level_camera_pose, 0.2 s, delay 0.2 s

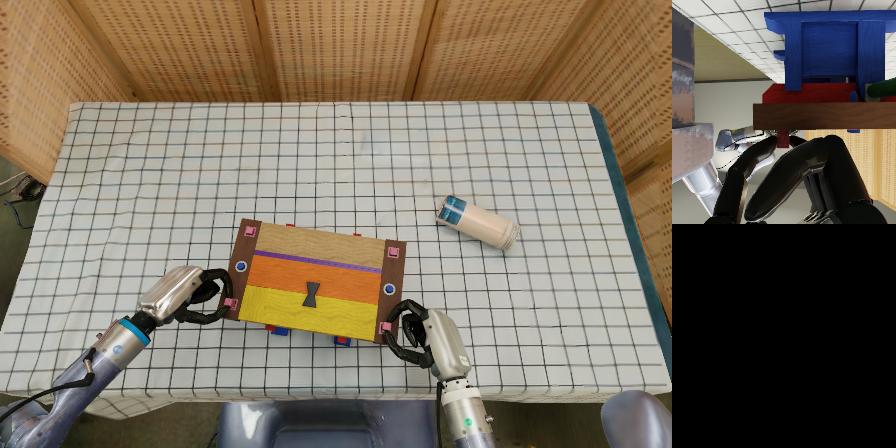R 80 683 89, -96 8 26, 25 -2 97, 11, tips -19 102 103, -40 115 132, -40 85 90, -52 87 72, -66 87 59. L -190 688 131, 93 33 -17, 18 0 98, 11, tips 13 98 104, 38 111 133, 33 85 81, 45 87 64, 61 89 53. Camera 850, -1 93 38, 100 1 0
R520671272404508526525498597011t500500500i500500500m500500500r500500500l500500500 L452672283593533483518500598011t500500500i500500500m500500500r500500500l500500500

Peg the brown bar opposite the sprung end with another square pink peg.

R520671272404509525525499597000 L452672282593533483518500598000
